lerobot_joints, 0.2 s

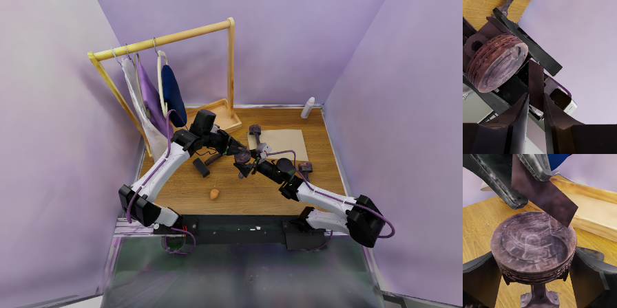R joints 46 64 29 37 -9 0, 245 -6 243, 56 83 4, 83 -56 -1, 70. L joints -33 84 86 -45 37 -92, 245 -5 324, 17 -82 -55, 60 -36 71, 16. Camera -143 40 976, 49 0 -87, -1 -100 0
{"right_j1.pos": 46.4, "right_j2.pos": 64.5, "right_j3.pos": 29.4, "right_j4.pos": 37.4, "right_j5.pos": -9.3, "right_j6.pos": 0.3, "right_grip.pos": 82, "left_j1.pos": -32.9, "left_j2.pos": 83.7, "left_j3.pos": 85.6, "left_j4.pos": -44.6, "left_j5.pos": 36.6, "left_j6.pos": -92.0, "left_grip.pos": 19}

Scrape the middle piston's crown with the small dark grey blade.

{"right_j1.pos": 45.9, "right_j2.pos": 64.3, "right_j3.pos": 29.4, "right_j4.pos": 38.6, "right_j5.pos": -8.8, "right_j6.pos": 0.3, "right_grip.pos": 35, "left_j1.pos": -34.7, "left_j2.pos": 78.9, "left_j3.pos": 82.9, "left_j4.pos": -44.8, "left_j5.pos": 35.2, "left_j6.pos": -93.2, "left_grip.pos": 0}
